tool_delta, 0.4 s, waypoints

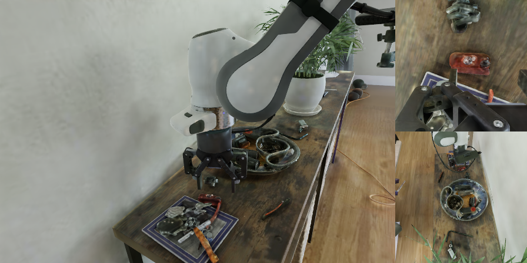R 19 371 458, 0 100 -2, 97 -1 -24, 76. Camera 421, -3 43 90, 100 7 0

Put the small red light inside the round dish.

R506492511501502500500
